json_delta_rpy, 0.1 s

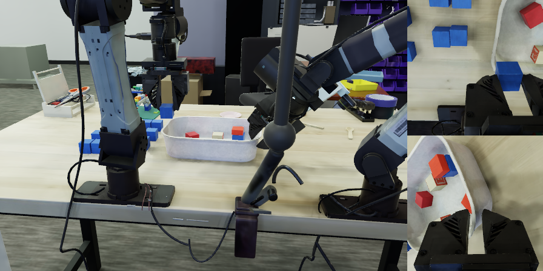R 193 -28 58, 62 32 -72, -40 -66 -64, 16. L 232 204 133, 3 -1 -100, 3 -100 1, 29. Camera -547 22 349, 93 10 -36, 11 -99 0

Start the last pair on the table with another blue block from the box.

{"right": {"grip": 0.17}, "left": {"position": {"x": -5.5, "y": 13.8, "z": -3.6}, "rotation": {"roll": 0.1, "pitch": 0.4, "yaw": 0.1}, "grip": 0.19}}
